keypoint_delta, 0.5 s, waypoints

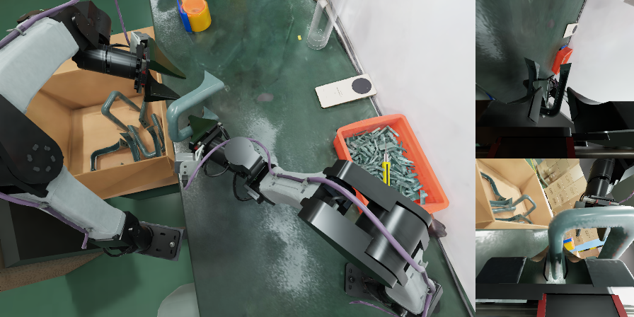R -162 500 248, -86 -2 51, 27 -87 42, 22. L -179 427 314, 83 55 9, 48 -79 37, 54. Camera 610, -8 95 29, 100 8 0

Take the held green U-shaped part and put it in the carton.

R500499500507484510494523491 L513489498509481490511491486
